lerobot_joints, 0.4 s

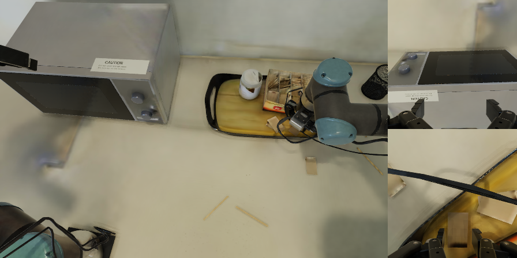R joints 95 -70 116 -142 -94 40, 531 -243 34, 10 -7 -99, 57 82 0, 43. L joints 73 -126 112 -103 -81 -15, 375 466 430, 49 1 -87, 0 100 1, 88. Camera 96 4 778, 44 14 -89, 17 -98 -8
{"right_j1.pos": 94.9, "right_j2.pos": -69.6, "right_j3.pos": 115.8, "right_j4.pos": -141.5, "right_j5.pos": -94.5, "right_j6.pos": 39.5, "right_grip.pos": 49, "left_j1.pos": 72.6, "left_j2.pos": -126.4, "left_j3.pos": 111.8, "left_j4.pos": -103.3, "left_j5.pos": -81.2, "left_j6.pos": -14.8, "left_grip.pos": 100}

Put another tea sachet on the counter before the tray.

{"right_j1.pos": 94.9, "right_j2.pos": -67.8, "right_j3.pos": 116.5, "right_j4.pos": -144.0, "right_j5.pos": -94.2, "right_j6.pos": 38.8, "right_grip.pos": 49, "left_j1.pos": 72.6, "left_j2.pos": -126.4, "left_j3.pos": 111.8, "left_j4.pos": -103.3, "left_j5.pos": -81.2, "left_j6.pos": -14.8, "left_grip.pos": 100}
